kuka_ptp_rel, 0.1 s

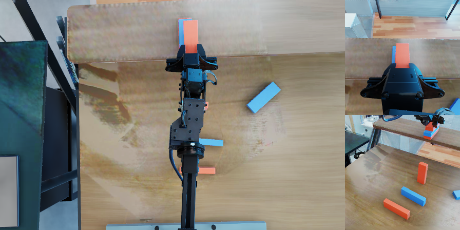R joints -2 26 -7 7 22 -9, 512 -12 189, 76 0 -65, 2 -100 3, 29. Camera 352 1 845, 5 4 -100, 0 -100 -4

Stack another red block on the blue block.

PTP_REL {A1 0.12, A2 0.79, A3 -1.04, A4 -0.16, A5 0.91, A6 0.88}
GRIP(18.2)
